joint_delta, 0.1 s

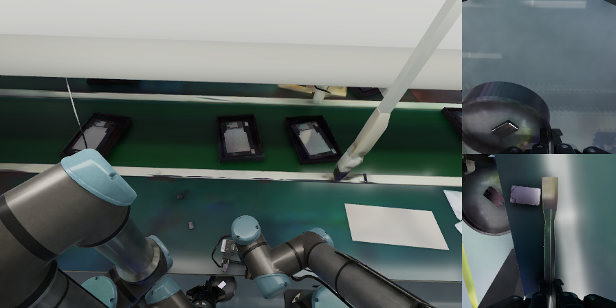R joints 116 -110 153 -128 -98 126, 149 -122 20, -3 -16 -99, 99 -16 0, 9. L joints -42 -90 159 -136 -64 -139, 92 35 -38, 56 -2 -82, -1 100 -3, 6. Camera -84 -26 935, 62 0 -78, 2 -100 2

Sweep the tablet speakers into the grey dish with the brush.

R564463515534506564491 L500500500500500500494
